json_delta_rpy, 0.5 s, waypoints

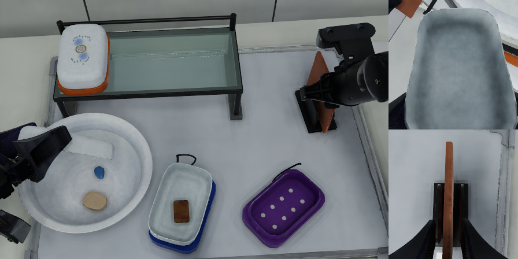R 448 -236 103, 50 6 -86, 12 -99 0, 21. L 326 200 198, 71 -66 -25, 45 70 -56, 77. Camera 2 7 729, 52 -2 -85, -5 -100 -1

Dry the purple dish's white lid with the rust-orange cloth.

{"right": {"position": {"x": 1.7, "y": -0.9, "z": 0.6}, "rotation": {"roll": 0.0, "pitch": -0.4, "yaw": -0.5}, "grip": 0.00}, "left": {"position": {"x": -2.5, "y": -2.5, "z": 1.2}, "rotation": {"roll": 0.1, "pitch": -0.3, "yaw": -1.1}, "grip": 0.66}}
